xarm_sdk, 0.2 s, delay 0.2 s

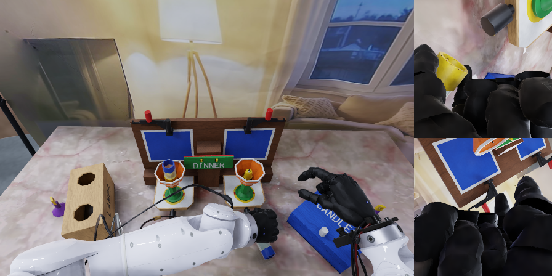R 390 -223 280, 28 95 -15, -95 25 -19, 12, tips -10 -138 176, -9 -163 178, -18 -134 104, -4 -136 98, 14 -135 95. L 375 -156 38, 0 1 -100, 42 -91 -1, 30, tips 9 130 196, 9 175 184, 1 131 108, 14 131 99, 30 132 94. Camera 84 -9 723, 71 2 -70, 3 -100 0
right.set_servo_cartesian([390.1, -223.3, 279.6, -128.3, 75.9, -53.8])
right.set_gripper_position(108)
right.move_thumb(-9.6, -138.4, 175.8)
right.move_index(-8.7, -163.0, 177.7)
right.move_middle(-17.9, -134.0, 104.1)
right.move_ring(-4.0, -136.0, 97.9)
right.move_little(13.6, -134.6, 95.2)
left.set_servo_cartesian([374.8, -156.1, 37.8, -179.6, -0.3, 24.8])
left.set_gripper_position(276)
left.move_thumb(8.7, 130.4, 195.9)
left.move_index(8.6, 175.0, 184.0)
left.move_middle(0.8, 130.6, 108.2)
left.move_ring(13.9, 130.9, 98.7)
left.move_little(30.2, 131.5, 93.9)

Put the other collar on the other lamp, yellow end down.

right.set_servo_cartesian([392.7, -177.8, 300.3, -128.7, 59.8, -48.9])
right.set_gripper_position(241)
right.move_thumb(-13.9, -133.6, 178.3)
right.move_index(-11.6, -168.1, 180.9)
left.set_servo_cartesian([367.9, -139.4, 52.5, -178.1, 7.7, 28.9])
left.set_gripper_position(0)
left.move_index(8.2, 175.6, 184.3)
